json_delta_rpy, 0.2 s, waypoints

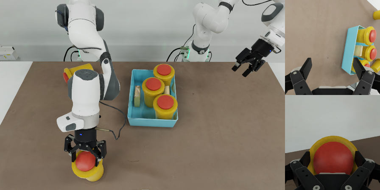R 874 -226 159, 56 -10 -82, -18 -98 -1, 88. L 494 427 246, 32 -50 -81, 12 -82 56, 88. Camera 1077 -23 868, -59 1 -81, 0 100 1

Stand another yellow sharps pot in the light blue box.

{"right": {"position": {"x": -2.3, "y": 0.1, "z": -1.8}, "rotation": {"roll": 0.0, "pitch": -0.2, "yaw": -0.1}}}
